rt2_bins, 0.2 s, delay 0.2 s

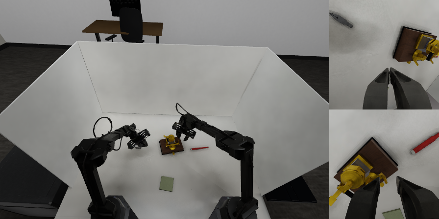R 420 -78 118, 1 0 -100, -51 -86 -1, 29. L 371 157 118, 10 -47 -88, 40 -79 47, 0. Camera -114 69 943, 70 -3 -72, -1 -100 3

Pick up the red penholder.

0 127 114 123 129 129 101 146 120 133 133 139 115 109 255
